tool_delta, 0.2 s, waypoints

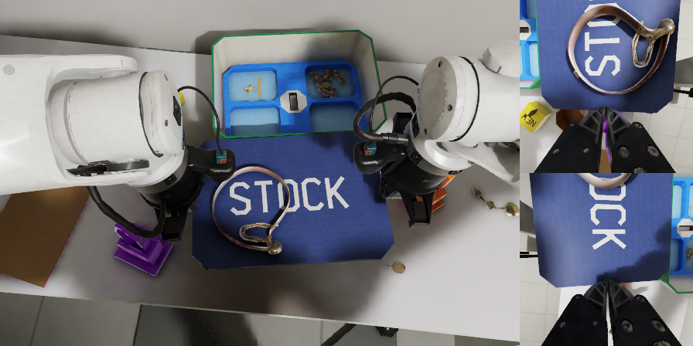R 180 608 232, -12 99 1, -3 -2 100, 0. L -98 608 217, 12 99 2, 7 1 -100, 0. Camera 787, 0 92 40, 100 0 0

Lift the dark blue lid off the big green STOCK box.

R504482540502501498500 L499514537499502502500
